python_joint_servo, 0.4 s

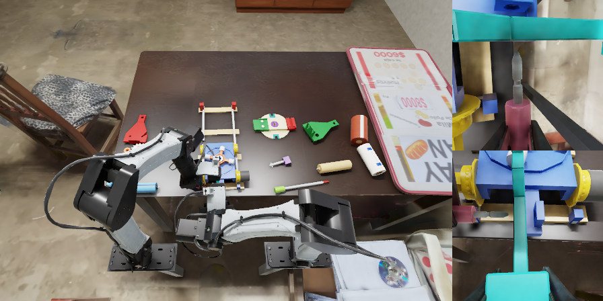R joints 84 93 53 -46 46 77, 150 7 86, 72 -3 -70, 5 -99 10, 30. L joints -27 98 63 -61 20 60, 214 75 66, -24 -27 -93, -97 -3 26, 15. Camera -98 -2 843, 51 -2 -86, -2 -100 2
right.servo_j([1.461, 1.622, 0.923, -0.805, 0.796, 1.338])
right.gripper.move(0.030)
left.servo_j([-0.470, 1.713, 1.108, -1.064, 0.357, 1.051])
left.gripper.move(0.015)

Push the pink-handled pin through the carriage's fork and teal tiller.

right.servo_j([1.466, 1.657, 0.935, -0.837, 0.798, 1.355])
right.gripper.move(0.000)
left.servo_j([-0.470, 1.713, 1.108, -1.066, 0.357, 1.051])
left.gripper.move(0.000)
